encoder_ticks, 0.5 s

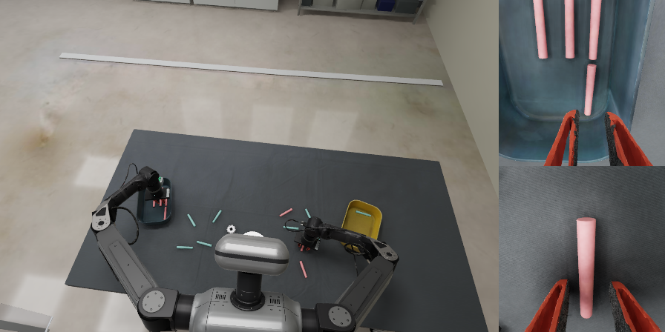R joints 15 136 -67 -26 -81 92, 374 -235 12, 0 0 -100, -33 -94 0, 30. L joints -29 131 -103 6 77 -40, 492 447 99, 1 0 -100, 21 -98 0, 19. Camera -107 -3 1363, 56 4 -83, 9 -100 2
2213,3596,1288,1753,1126,3098,30,1720,3539,876,2117,2930,1594,19

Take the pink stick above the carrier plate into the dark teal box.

2228,3594,1300,1764,1117,3105,0,1712,3513,1028,2041,2867,1519,36
